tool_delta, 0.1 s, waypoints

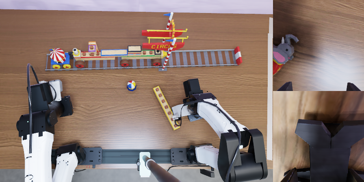R 287 887 163, 25 97 5, -26 1 97, 37. L -270 742 164, -6 91 42, 98 -2 19, 48. Camera 912, 2 96 28, 100 -2 0

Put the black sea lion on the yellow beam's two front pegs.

R498504503499500502499 L500501500500500501501
